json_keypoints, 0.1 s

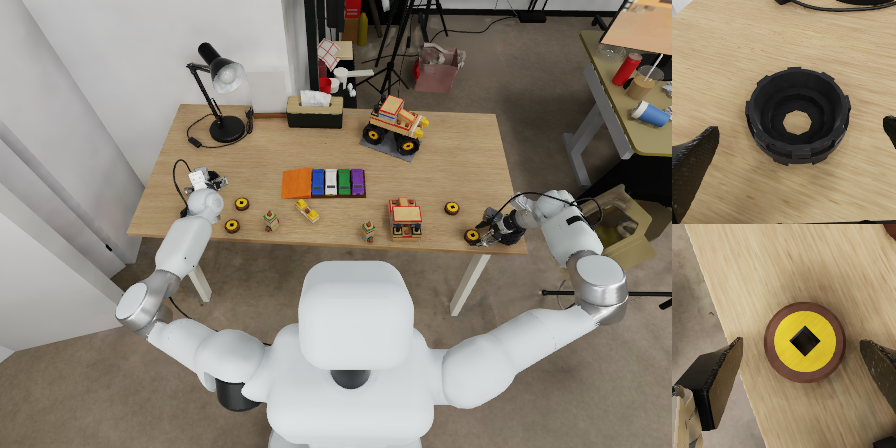R 544 -437 22, 20 46 -87, 91 -41 -1, 76. L 733 515 64, 74 30 -60, 37 -93 0, 97. Camera -171 20 1177, 55 2 -84, 2 -100 -1
{"right": {"points": [520.0, -491.5, 126.3, 500.5, -416.7, 22.7, 587.9, -456.4, 22.1]}, "left": {"points": [644.0, 479.7, 136.0, 754.7, 461.0, 63.6, 710.8, 569.9, 63.6]}}

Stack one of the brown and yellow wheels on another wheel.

{"right": {"points": [521.7, -489.5, 125.0, 519.8, -422.6, 21.3, 572.5, -446.0, 21.3]}, "left": {"points": [644.1, 479.5, 136.1, 754.9, 460.7, 63.6, 710.7, 570.0, 63.6]}}
